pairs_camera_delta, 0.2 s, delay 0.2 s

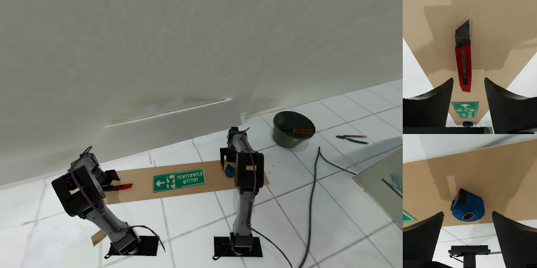R 175 196 950, -1 64 77, 100 3 -2, 87. L -472 281 885, 0 65 76, -17 -75 64, 56. Camera 895, 1 -65 -76

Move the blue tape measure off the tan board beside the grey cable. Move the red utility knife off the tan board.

R: position x=+0 y=+20 z=+8 rotation rx=-1.9 ry=-0.3 rz=+0.3 | L: position x=+8 y=+15 z=+10 rotation rx=-1.1 ry=+1.2 rz=-0.3 grip=-1
